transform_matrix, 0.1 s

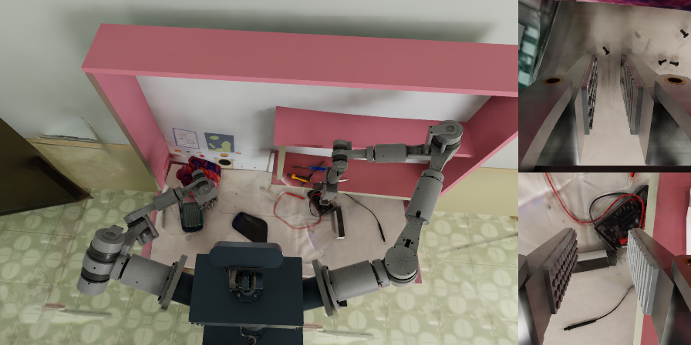R 367 -277 239, 12 -2 -99, 99 -10 12, 34. L 402 218 16, 1 -1 -100, 56 -83 1, 16. Camera -163 -26 1438, 47 1 -89, 3 -100 0
right matrix: 0.107 0.987 0.118 0.367 0.994 -0.105 -0.023 -0.277 -0.011 0.120 -0.993 0.239; gripper: 0.034
left matrix: 0.828 0.561 0.007 0.402 0.561 -0.828 -0.009 0.218 0.001 0.011 -1.000 0.016; gripper: 0.016

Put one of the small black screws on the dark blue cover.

right matrix: 0.107 0.987 0.117 0.367 0.994 -0.105 -0.023 -0.277 -0.011 0.118 -0.993 0.239; gripper: 0.036
left matrix: 0.828 0.561 0.007 0.402 0.561 -0.828 -0.010 0.218 0.000 0.012 -1.000 0.016
